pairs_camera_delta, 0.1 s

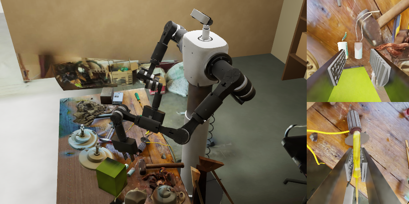R -26 177 1865, -24 94 24, -81 -33 48, 12. L -135 317 1654, 21 83 52, 85 12 -52, 40. Camera 1297, 0 -83 -56

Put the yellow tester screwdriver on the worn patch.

R: position x=+36 y=+31 z=-44 rotation rx=+0.1 ry=-10.6 rz=-7.2 grip=-12 | L: rotation rx=+0.1 ry=-0.1 rz=+0.0 grip=-1
